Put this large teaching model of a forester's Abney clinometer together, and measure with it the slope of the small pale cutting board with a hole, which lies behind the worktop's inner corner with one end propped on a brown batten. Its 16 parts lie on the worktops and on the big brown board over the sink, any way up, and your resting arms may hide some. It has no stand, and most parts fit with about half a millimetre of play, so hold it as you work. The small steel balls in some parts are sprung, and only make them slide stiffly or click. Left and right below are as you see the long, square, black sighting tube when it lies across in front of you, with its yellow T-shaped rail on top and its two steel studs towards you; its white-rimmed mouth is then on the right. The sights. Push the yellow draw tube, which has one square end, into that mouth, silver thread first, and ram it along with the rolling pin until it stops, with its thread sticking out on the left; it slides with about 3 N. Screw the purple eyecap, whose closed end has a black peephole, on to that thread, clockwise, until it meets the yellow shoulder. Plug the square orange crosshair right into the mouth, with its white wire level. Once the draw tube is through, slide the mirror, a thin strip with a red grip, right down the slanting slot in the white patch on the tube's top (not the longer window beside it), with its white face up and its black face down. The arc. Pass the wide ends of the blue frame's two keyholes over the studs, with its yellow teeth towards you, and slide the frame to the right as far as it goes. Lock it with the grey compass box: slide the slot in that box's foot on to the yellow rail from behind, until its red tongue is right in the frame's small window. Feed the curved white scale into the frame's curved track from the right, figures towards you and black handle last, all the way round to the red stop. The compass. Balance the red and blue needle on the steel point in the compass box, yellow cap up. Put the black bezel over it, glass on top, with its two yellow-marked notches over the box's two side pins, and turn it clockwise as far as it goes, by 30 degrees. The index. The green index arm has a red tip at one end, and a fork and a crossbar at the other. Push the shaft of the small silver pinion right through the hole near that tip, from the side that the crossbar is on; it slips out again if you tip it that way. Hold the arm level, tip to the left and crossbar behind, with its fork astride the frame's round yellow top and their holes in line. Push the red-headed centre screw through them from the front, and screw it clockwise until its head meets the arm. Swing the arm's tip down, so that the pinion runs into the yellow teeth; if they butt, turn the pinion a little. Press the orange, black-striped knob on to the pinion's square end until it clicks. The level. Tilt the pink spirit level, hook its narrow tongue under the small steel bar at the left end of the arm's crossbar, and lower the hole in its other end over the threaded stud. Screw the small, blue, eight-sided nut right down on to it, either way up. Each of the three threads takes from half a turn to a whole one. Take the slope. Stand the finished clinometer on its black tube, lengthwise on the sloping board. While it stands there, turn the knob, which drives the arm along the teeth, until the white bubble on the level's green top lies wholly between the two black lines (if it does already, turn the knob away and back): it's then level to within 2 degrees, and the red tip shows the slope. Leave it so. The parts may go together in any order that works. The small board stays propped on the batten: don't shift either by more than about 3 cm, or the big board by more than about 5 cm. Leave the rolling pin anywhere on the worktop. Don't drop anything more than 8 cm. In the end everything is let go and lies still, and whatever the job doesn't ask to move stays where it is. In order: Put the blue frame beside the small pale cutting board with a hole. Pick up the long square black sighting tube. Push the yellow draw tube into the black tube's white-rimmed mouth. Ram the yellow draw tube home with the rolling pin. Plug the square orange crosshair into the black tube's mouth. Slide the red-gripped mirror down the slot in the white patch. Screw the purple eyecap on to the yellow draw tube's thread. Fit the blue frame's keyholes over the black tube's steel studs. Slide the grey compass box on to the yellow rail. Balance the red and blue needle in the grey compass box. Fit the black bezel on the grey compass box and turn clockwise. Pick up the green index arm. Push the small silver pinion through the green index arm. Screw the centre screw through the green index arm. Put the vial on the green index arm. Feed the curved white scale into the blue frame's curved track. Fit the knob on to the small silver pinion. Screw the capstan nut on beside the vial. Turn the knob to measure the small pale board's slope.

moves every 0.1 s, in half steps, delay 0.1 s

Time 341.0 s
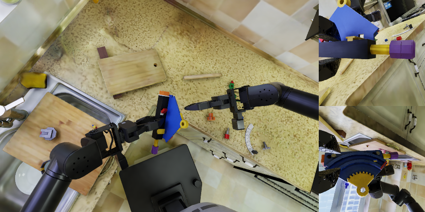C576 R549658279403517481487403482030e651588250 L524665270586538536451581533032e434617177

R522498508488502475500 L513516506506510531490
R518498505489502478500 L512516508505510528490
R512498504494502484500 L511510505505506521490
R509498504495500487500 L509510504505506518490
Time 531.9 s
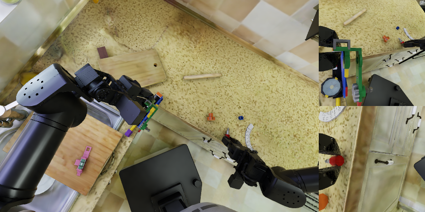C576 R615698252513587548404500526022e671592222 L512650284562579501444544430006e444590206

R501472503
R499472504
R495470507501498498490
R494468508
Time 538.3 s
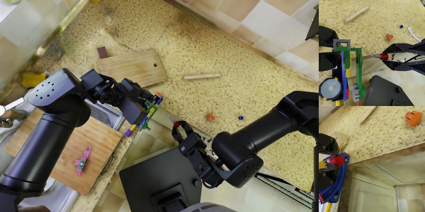C576 R542671265484578560437539433022e624598263 L513659285562578502446545429006e446594208

R488496499502496497490 L497506498
R492498502 L497504498
R493496503501496498490e482476509 L498506499
R493496500502496497490e480470511 L499510502499500502495
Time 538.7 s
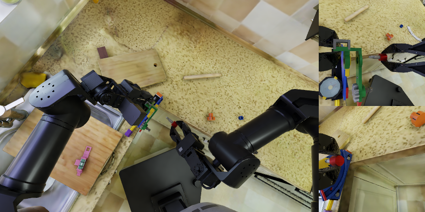C576 R539671265483578560440541431022e620596264 L513659285562578502446545429006e446594207

R492494502504496498490 L499512502
R493496500 L502510501
R494498501501498498490 L500510500
R494498501e483478507 L500510500
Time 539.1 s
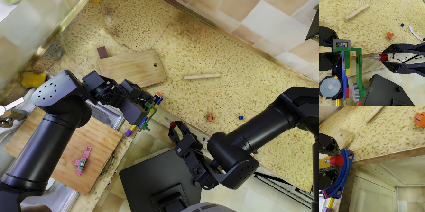C576 R538670265483577561442542430022e617593266 L513661285562579501445544429006e447595208

R493496503501498498490e480474508 L502508501
R495494504504496498490 L502508501
R497498501 L502508501
L501508503
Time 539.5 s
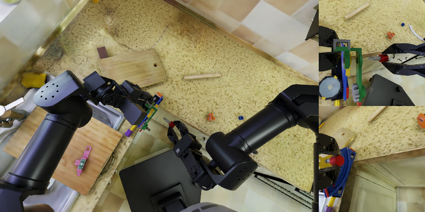C576 R536669265482577561444543429022e614589267 L513663285562579501445544429006e447596208

Re491480503 L502508504e509514504
Re489476505 L502508504e509514504
L503504502
L502504504
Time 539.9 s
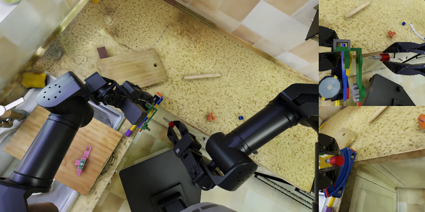C576 R536669265482577562444544430021e613587267 L514665285562579501445544429006e448597208

L502502504
hold
Re492482502
Re492484502
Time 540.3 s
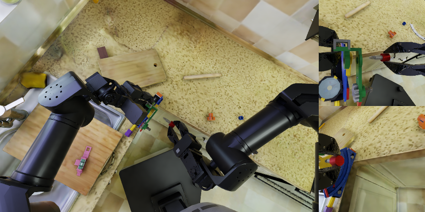C576 R536669265482577562444544430021e613587267 L514665286562579501445544429006e449598209

hold
hold
hold
L499506504498500499495
L500510507498500496495
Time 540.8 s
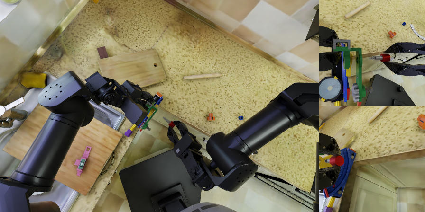C576 R536669265482577562444544430021e612585267 L514665286562579501445544429006e449598209

L501512506
L501512503
L502510504
L501506503
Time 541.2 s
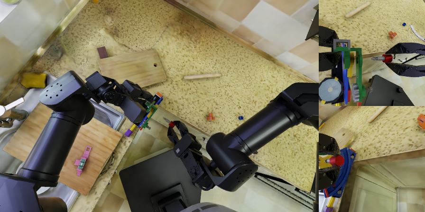C576 R536669265482577562444544430021e612585267 L514667287563578501446544428006e451599210

L502502501
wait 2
L500504500
L502506501
L503510502
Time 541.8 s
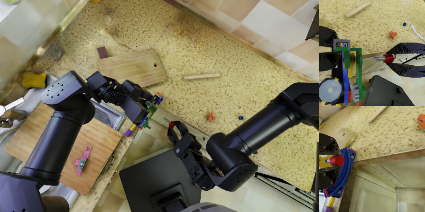C576 R536669265482577562444544430021e612585267 L514668287563578501446544428006e452600211

L503512502
L503516502
L504518505
L505518506
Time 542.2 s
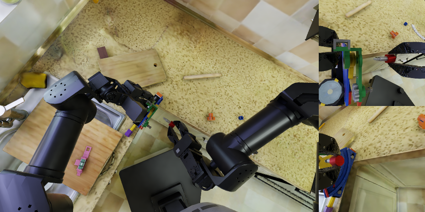C576 R536669265482577562444544430021e612585267 L515670288563578501446545429006e454601212

L504518505
L503514502
L503514502
L505514503
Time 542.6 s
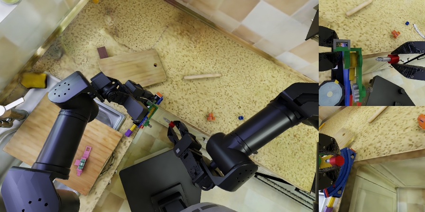C576 R536669265482577562444544430021e612585267 L516673289563578501446545428006e457603213

L503512502
L502508501
L499508502
L500506500
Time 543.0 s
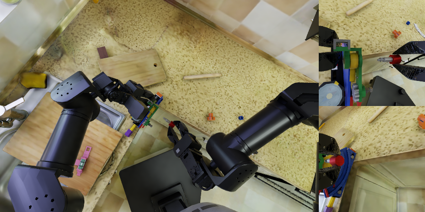C576 R536669265482577562444544430021e612585267 L516675290563578501446545428006e459604214

L500504500
hold
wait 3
R494500505
R489500509
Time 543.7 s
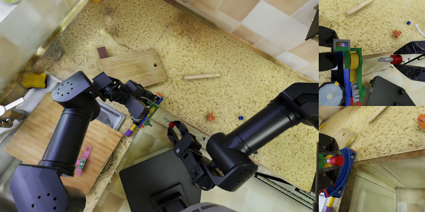C576 R536669265482577562444544429021e612585267 L516675290563578501446545428006e459604214

R486498513
R488498511501500498490e481480504
R490498510e481476504
R492498512
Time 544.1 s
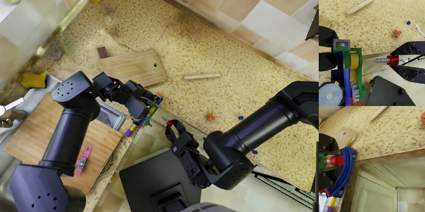C576 R534670266483577561444544429021e610583268 L516675290563578501446545428006e459604214

R493500510
R493500507
R493498507
R493498507499500497490e487482501
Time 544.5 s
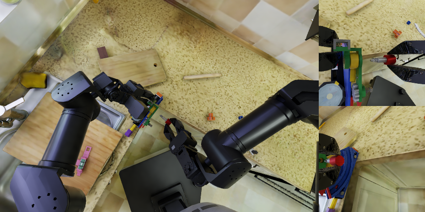C576 R532670268483577562445544430021e607581268 L516675290563578501446544428006e459604214

R493498507e487480501
R493498510
R496500509
R495500507
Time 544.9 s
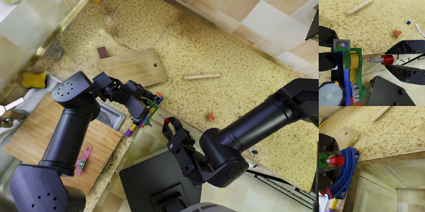C576 R531669269484577561445545429021e605579268 L516675290563578501446544428006e459604214

R495500507
R494500505
R494498505e490484500
R494498505e490482500
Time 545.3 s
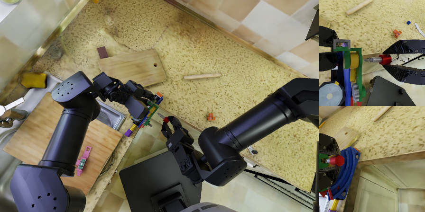C576 R530670269484577561445544429021e604579268 L516675290563578501446544428006e459604214

R494498508
R497500508
R498500503
hold
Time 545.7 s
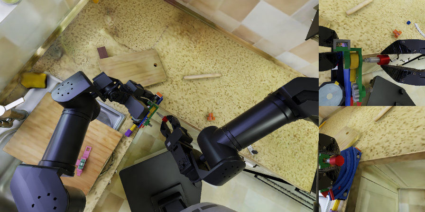C576 R529669270484577561445545429021e603577268 L516675290563578501446544428006e459604214

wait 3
R499500504
R498500506500498500490
R493500507
R489498512
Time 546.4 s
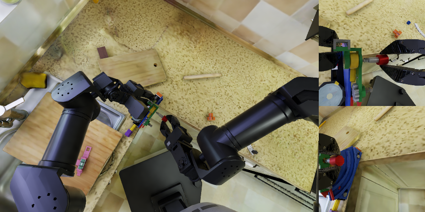C576 R529670271483577561446545429021e603576268 L516675290563578501446544428006e459604214

R488498511
R487498508
R490500508
R493498507
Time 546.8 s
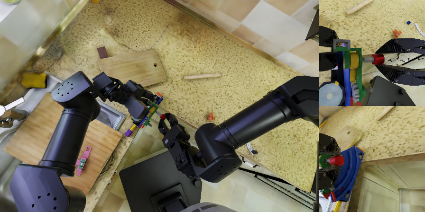C576 R527670273483577561446545429021e602576268 L516675290563578501446544428006e459604214

R494498505
R491498506
R490498508
R490498508
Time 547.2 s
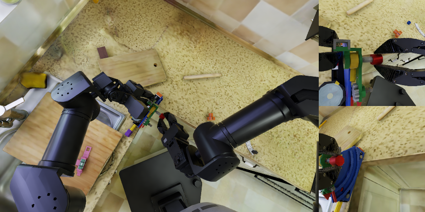C576 R526670273484578561446545429022e601576268 L516675290563578501446544428006e459604214

R489498509
R487496508
R491498506
R493498507
